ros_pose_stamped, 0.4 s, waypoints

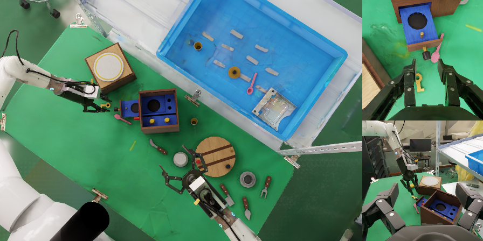R 371 -66 377, 21 97 -11, 98 -22 -1, 93. L 385 287 79, 23 -57 -79, -88 -47 8, 37. Camera 329 -141 1539, 13 10 -99, 60 -80 0
right_pose: {position: {x: 0.3707, y: -0.0659, z: 0.3773}, orientation: {x: -0.583, y: -0.462, z: -0.518, w: 0.422}}
right_gripper: {position: 0.0934}
left_pose: {position: {x: 0.3851, y: 0.2866, z: 0.0785}, orientation: {x: 0.818, y: -0.475, z: 0.257, w: 0.197}}
left_gripper: {position: 0.0370}

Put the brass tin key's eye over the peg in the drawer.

left_pose: {position: {x: 0.3838, y: 0.2940, z: 0.0704}, orientation: {x: 0.718, y: -0.658, z: 0.193, w: 0.116}}
left_gripper: {position: 0.0438}
